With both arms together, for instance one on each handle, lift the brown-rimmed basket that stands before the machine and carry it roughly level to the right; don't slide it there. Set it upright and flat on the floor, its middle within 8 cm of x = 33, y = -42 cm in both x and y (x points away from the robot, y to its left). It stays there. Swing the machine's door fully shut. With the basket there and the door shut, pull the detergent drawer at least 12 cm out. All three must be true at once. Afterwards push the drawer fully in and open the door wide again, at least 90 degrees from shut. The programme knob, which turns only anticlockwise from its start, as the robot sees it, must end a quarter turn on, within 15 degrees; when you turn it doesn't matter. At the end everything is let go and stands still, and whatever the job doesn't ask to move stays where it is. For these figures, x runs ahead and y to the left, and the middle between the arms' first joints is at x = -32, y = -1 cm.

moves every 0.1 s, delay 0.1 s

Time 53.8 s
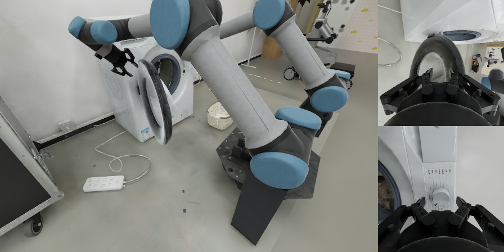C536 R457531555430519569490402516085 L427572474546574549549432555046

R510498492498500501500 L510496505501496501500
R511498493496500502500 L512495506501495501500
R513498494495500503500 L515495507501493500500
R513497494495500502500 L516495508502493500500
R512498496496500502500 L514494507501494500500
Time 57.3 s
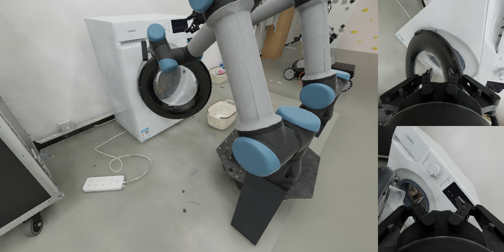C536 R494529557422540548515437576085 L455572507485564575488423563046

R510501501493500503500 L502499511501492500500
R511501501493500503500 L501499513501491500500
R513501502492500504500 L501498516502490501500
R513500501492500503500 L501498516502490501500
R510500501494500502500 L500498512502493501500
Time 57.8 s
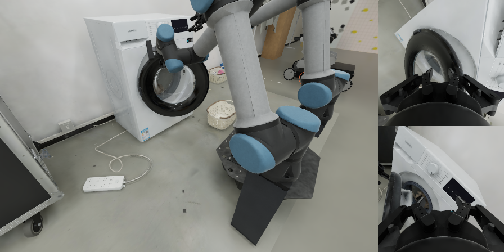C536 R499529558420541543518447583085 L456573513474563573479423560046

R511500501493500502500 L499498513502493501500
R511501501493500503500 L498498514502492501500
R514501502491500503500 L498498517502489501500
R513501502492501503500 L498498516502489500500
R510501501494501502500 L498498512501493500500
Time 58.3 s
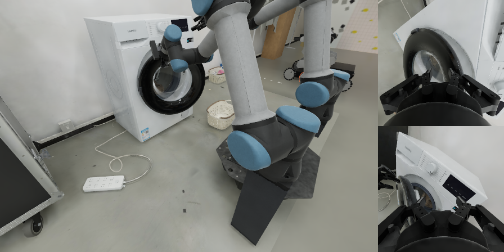C536 R504529559418543539520457588085 L455573519463561570471421554046

R510501500494500503500 L497498512501493501500
R511500501493500503500 L496499513501492501500
R514500502491500504500 L495499516502489501500
R514500502491500503500 L495499515502490501500
R510501501494500502500 L497499510501493501500
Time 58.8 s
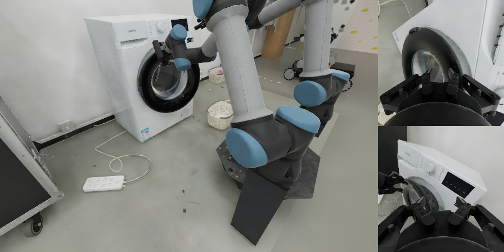C536 R509529560416542534522469592085 L453573525453560565465420549046

R510501501494500502500 L496499509501494501500
R512501501492500503500 L495499510501494500500
R516500502490500504500 L494499513501492501500
R514500501491500503500 L495499511501494501500
R514501502492501503500 L496499508501495501500
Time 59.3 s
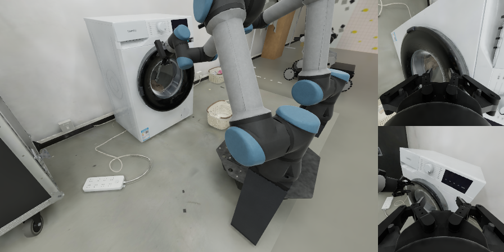C536 R515529561414542529523481595085 L451572530446558560461419544046

R514501502491500504500 L496499507501496500500
R516501502490500504500 L495499507501496500500
R513500501491500503500 L496499506500497500500
R513500501492501503500 L496500505500497500500
R514500502491500504500 L497499504
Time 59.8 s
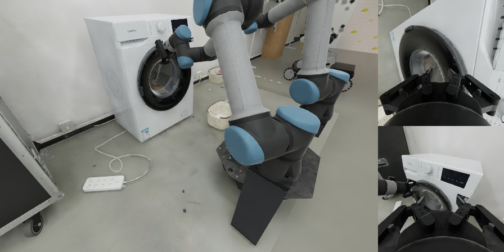C536 R521529562412542524524495597085 L449572533442558558459419541046

R514497501494500503500 L500497501
R512494500497500501500 L505493496
R509492500 L504488492502499502500
R508493500 L501484491505499504500
R507494500 L498482491506500506500
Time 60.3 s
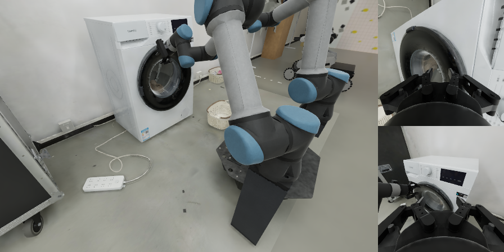C536 R526526562411541522525501597085 L450571531440556558460417539046

R506495500 L495482492507500507462
R506496500 L492482492507500507462
R506496500 L489483492508500508463
R506496499 L488486492508500508477
R505496500 L488488493508500508492
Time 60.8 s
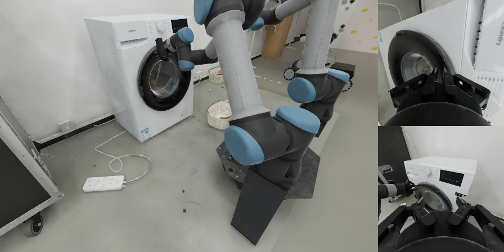C536 R529524563411541522525500597085 L447564528435542564470409529009

R505496499 L488488493508500508500
R505496500 L488489492507500508500
R505495500 L488489492507500508500
R503497500 L492493494505500505500
R504497500 L492492495505500505500
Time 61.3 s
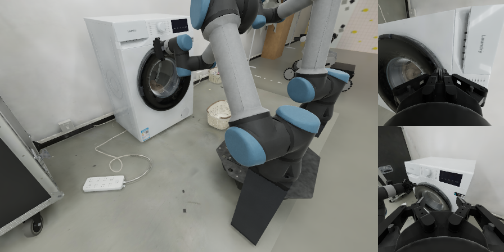C536 R531522563411541522525501597085 L442559526431527568481404518008

R504496500 L491490495506499506500
R505495500 L489489493507499507500
R504496499 L490490494506500507500
R504496500 L491491494505500506500
R503497500 L492491495505500505500
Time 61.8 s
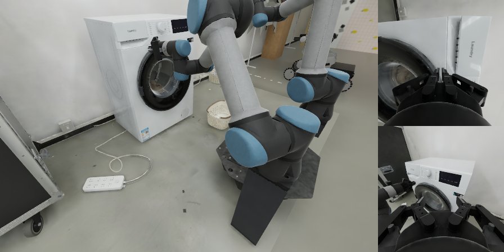C536 R533520563411541522525501597085 L439555524429514569490401510008

R503497500 L493492495505500504500
R502497499 L493492496504500504500
R503497500 L493493496504500504500
R502498500 L494493496504500504500
R502498500 L494494496503500504500
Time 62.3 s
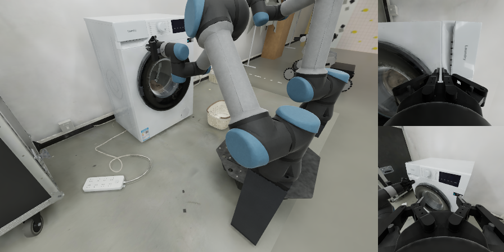C536 R534519563411541522525501597085 L436552522429505570496400503008

R502498499 L495495497503500503500
R502498500 L495495497503500503500
R502498500 L496495497503500503500
L496495497502500503500
L497496497
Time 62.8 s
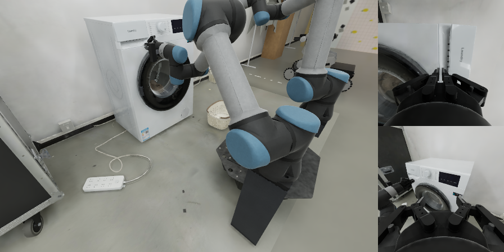C536 R535518563411541522525501597085 L434551522429499570500400500008

R504496500 L494493496504500504500
R508492500 L491490494506499506500
R507493500 L492492495505499505500
R503497500 L496496497
L499498498
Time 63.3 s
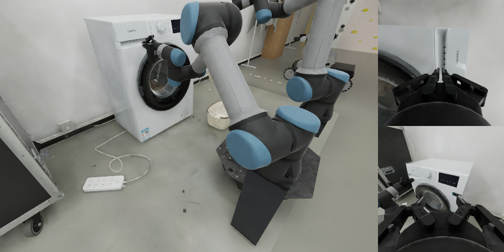C536 R537516563411541522525501597085 L432549520428492569506400494008

L499498498
L499498499
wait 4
L495499497
L490498494
L486498492
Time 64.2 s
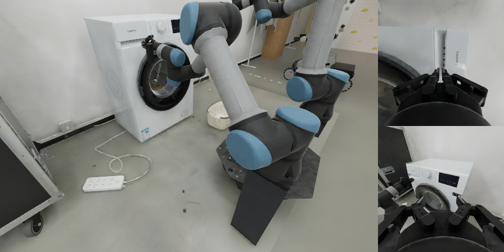C536 R537516563411541522524501597085 L430548519428492569506400494008

L489499495
L488499497
L487500498500501500500
L485501498
L487502498
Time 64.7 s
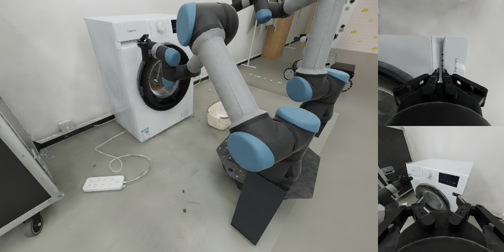C536 R537516563411541522524501597085 L425546517429491570507400494008

L488502499
L492503499
L493503503
L494504505
L493504507
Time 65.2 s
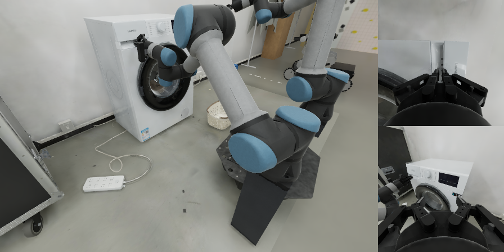C536 R537516563411541522524501597085 L421546517429491570507400494008

L494504506
L495504505
L497504504
L497504504
L496504504
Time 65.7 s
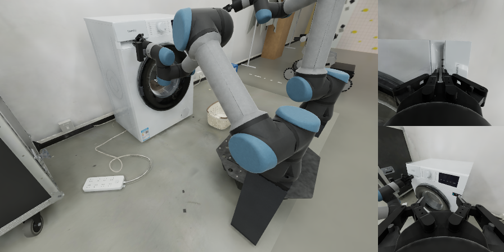C536 R537516563411541522524501597085 L419546519429491570507400494008

L496504504
L497504504
L498504503
L499503502
L499501501
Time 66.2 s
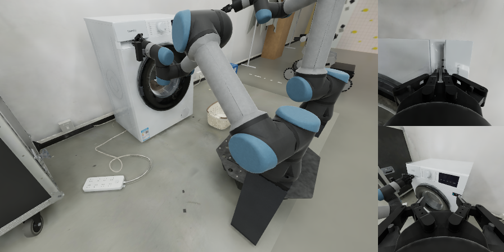C536 R537516563411541522524501597085 L418546520429491570507400494008

L500499501
L500497501
L500495500
L500494500
L500494500
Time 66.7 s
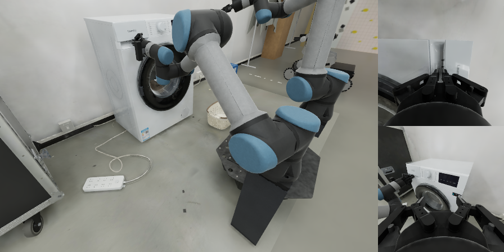C536 R537516563411541522524501597085 L418545520429491570506400494008

L500494501
L501495500
L501495500
L501495500
L500495500
L500496500
L501496500
L501496500
L500496500
L500497500
L503497497
L506497494
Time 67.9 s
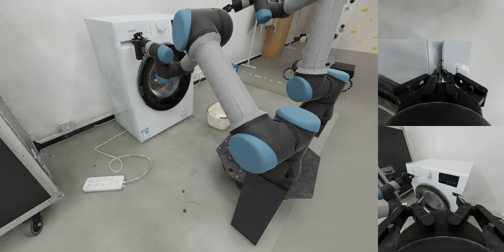C536 R537516563411541522524501597085 L418545520429492570506400494008

L510497491
L512497489
L513497488
L513497488
L512497488
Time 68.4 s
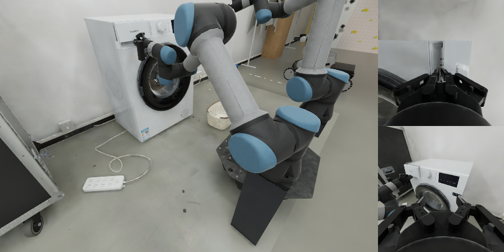C536 R537516563411541522524501597085 L422545515429492570506400494008

L513497488
L513497488
L508497492
L508497492
L510498491
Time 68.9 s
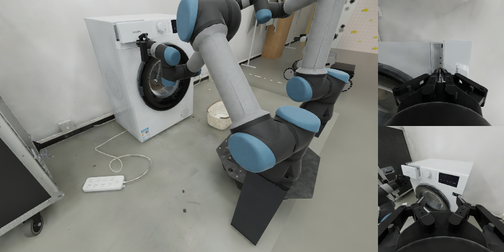C536 R537516563411541522524501597085 L426545511429492570506400494008

L513497488
L513497488
L513497488
L513497488
L512498489
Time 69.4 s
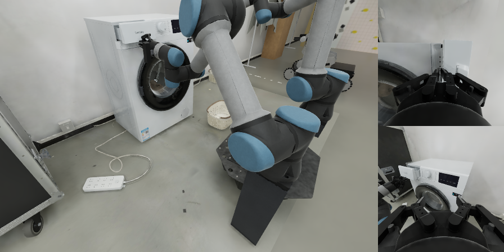C536 R537516563411541522524501597085 L432545506429492570506400494008

L508497492
L508497493
L508497493
L509498491
L508498492
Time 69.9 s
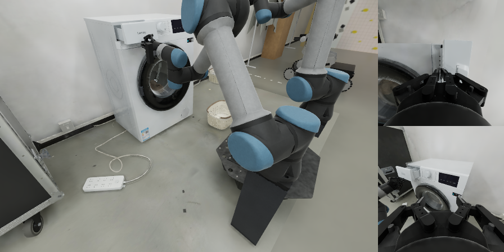C536 R537516563411541522524501597085 L435545502429492570506400494008

L508497493
L507497494
L506497494
L506498494
L506497495
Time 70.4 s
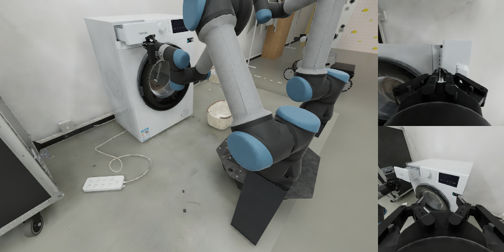C536 R537516563411541522524501597085 L438545500429492570506400494008

L505497495
L505497496
L505497496
L504498496
L504497497
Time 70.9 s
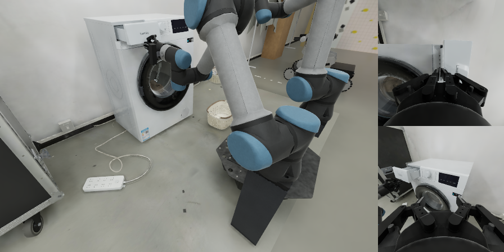C536 R537516563411541522524501597085 L440545498429492570506400495008

L503497497
L503497497
L503497497
L503497497
L503497497
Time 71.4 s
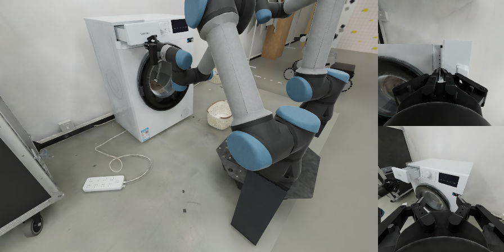C536 R537516563411541522524501597085 L441545497429492570506400495008

L503497497
L503497497
L503497497
L503497497
L503497497
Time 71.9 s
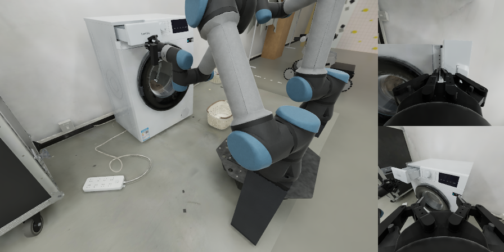C536 R537516563411541522524501597085 L441545497429492570506400495008

L503497497
L503497498
L502497498
L501497499
L501497499
L501497499
L501498499
L501498500
L501498500
L500498500
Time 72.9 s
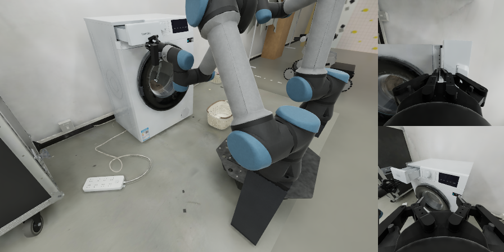C536 R537516563411541522524501597085 L442545496429492570506400494008

L500498500
L496498504
L492498508
L489498512
L488499512
L487499513
L488499513
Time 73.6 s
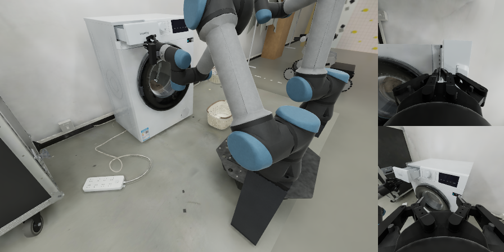C536 R537516563411541522524501597085 L438545500429492570506400494008

L488499513
L490499510
L490499511
L489499511
L487499513
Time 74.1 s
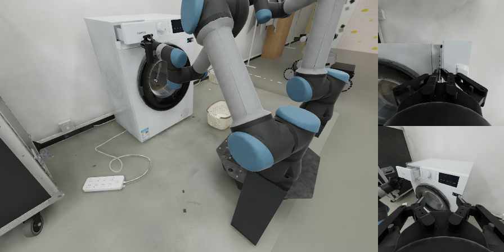C536 R537516563411541522524501597085 L433545505429492570506400494008

L488499513
L488499513
L488499513
L487499513
L490499510
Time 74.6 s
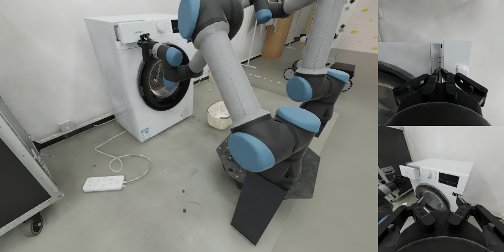C536 R537516563411541522524501597085 L428545510429492570506400494008

L490499510
L490499511
L488499513
L488499513
L488499513
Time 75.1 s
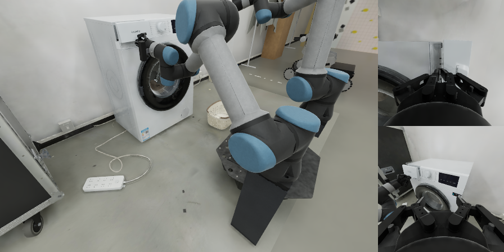C536 R537516563411541522524501597085 L423545515429492570506400494008

L487499513
L488499513
L490499510
L493499508
L494499507
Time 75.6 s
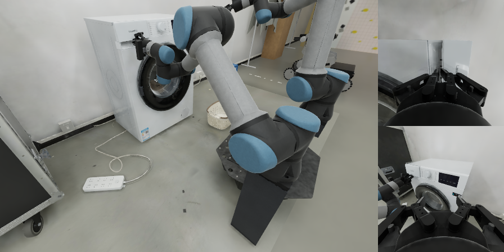C536 R537516563411541522524501597085 L419545519429492570506400494008

L495499506
L496499504
L498501503
L499503502
L499506501500500500492
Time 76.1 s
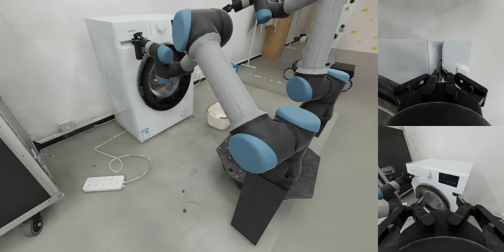C536 R537516563411541522524501597085 L417545520429491570506400494008

L500509501500500500492
L500510501500500500492
L499512501499500499495
L499512501499500499495
L499512501499500499495
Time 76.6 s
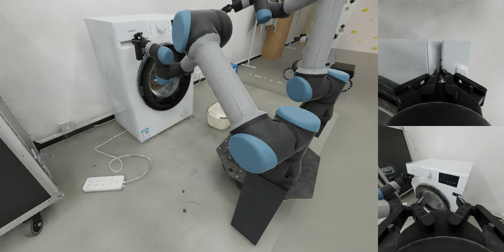C536 R537516563411541522524501597085 L418544520429490570507401493005

L500512501
L499512501
L501513500
L502514498
L506514495
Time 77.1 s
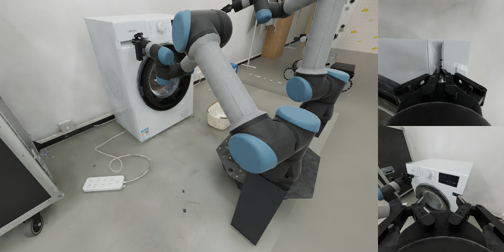C536 R537516563411541522524501597085 L418545519429489570507401492005

L508512492497500498495
L507511494497500498495
L509511496496500497514
L511513497495500496500
L515513496494500494500
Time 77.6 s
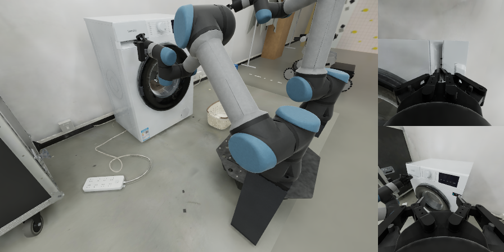C536 R537516563411541522524501597085 L423545517429492570505400494014

L510512497495500495494
L510513503493500493495
L509514508490500491495
L512515511488500489505
L511514510488500489507
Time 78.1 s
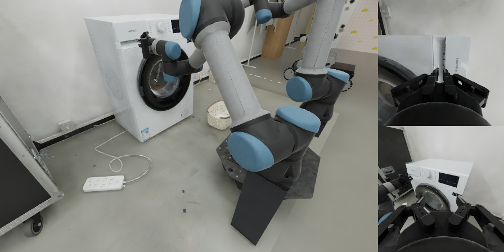C536 R537516563411541522524501597085 L428546518429507570495400504014

L512515511489500489506
L512514511488500489506
L508514508492500493500
L507514507491500493506
L508515508491500491506
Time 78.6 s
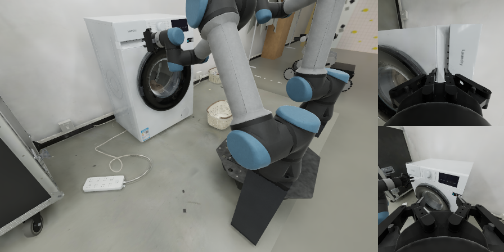C536 R537516563411541522524501597085 L433548522431524569483403516020

L512515511488499488506
L508513507492499492500
L508512507492500493506
L508513508491500492506
L511513511488500489506
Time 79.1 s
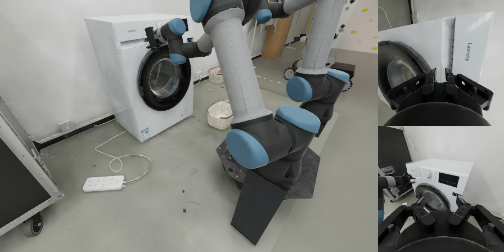C536 R537516563411541522524501597085 L437549526435541564470409528031

L507512507491500493500
L508511507492500493506
L510512508491500492506
L513513511489500489506
L508512507492500492500
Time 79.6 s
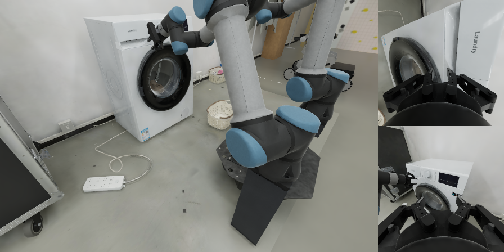C536 R537516563411541522524501597085 L442551530442557558459418540038

L507512507492500493505
L508512507492500493505
L510512509490500492505
L509512507491500492500
L507513508493500494500
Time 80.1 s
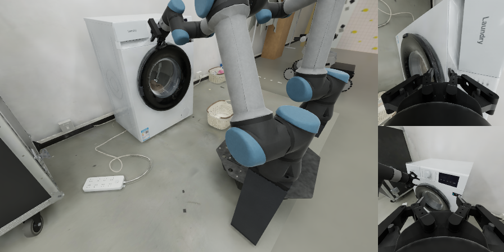C536 R537516563411541522524501597085 L445551533448568552451427548043

L506515507495500495500
L505516508495500497500
L504516507495500497500
L504517506495499497500
L503518505496499497500
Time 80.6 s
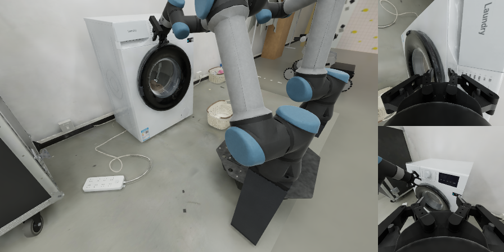C536 R537516563411541522524501597085 L448551536451572549448431550043

L503517505496500497500
L503517505496500497500
L503517504496500497500
L502518503496500498500
L501517503496500499500
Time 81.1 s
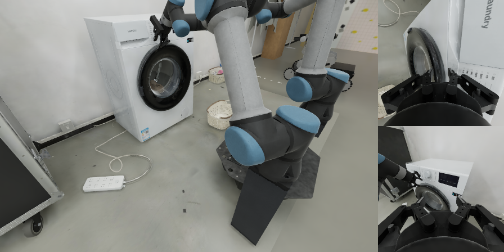C536 R537516563411541522524501597085 L449551538453574548447433551043

L502517503496500499500
L502517503497500499500
L501517502497500498500
L501516502497500498500
L501517502497499498500
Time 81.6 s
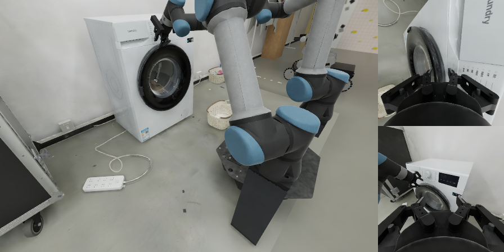C536 R537516563411541522524501597085 L450551540453575547446434552043

L501517502497499499500
L500517502497500499500
L501517502497500499500
L501517502497500499500
L501517502497500499500
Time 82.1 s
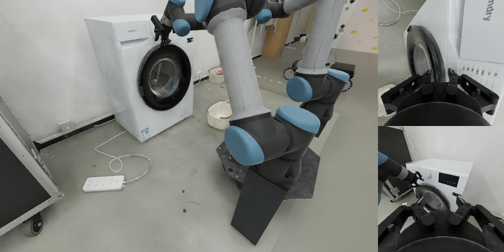C536 R537516563411541522524501597085 L450551541453575547446433552043

L500517502497500499500
L500517502497500498500
L500517501497500498500
L500516500497500499500
L500517499497499499500
